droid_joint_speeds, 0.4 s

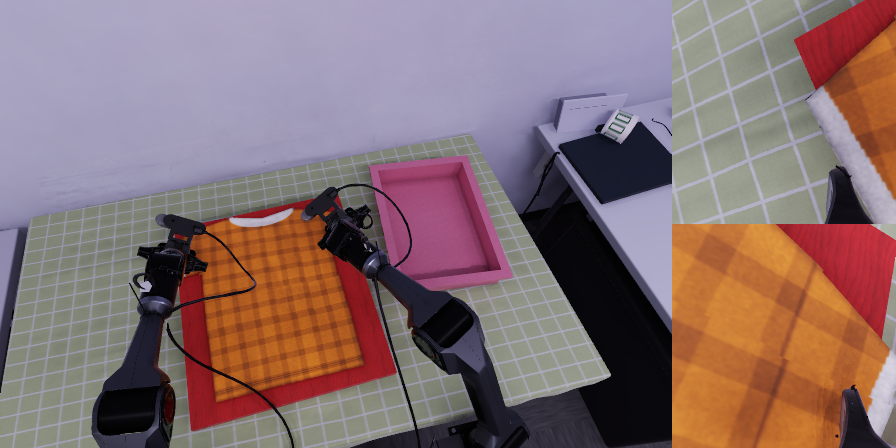R joints 26 126 -107 -35 49 18, 539 -137 113, 62 -18 -77, 28 -86 43, 29. L joints -8 117 -96 18 39 7, 540 265 122, 57 13 -81, -32 -87 -36, 29. Camera 10 16 1015, 50 -13 -86, -24 -97 0

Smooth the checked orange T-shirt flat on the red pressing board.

[0.06, -0.27, 0.65, -0.23, -0.26, 1.41, 0.70, -0.05, -0.28, 0.76, 0.66, -0.42, -1.76, 0.70]
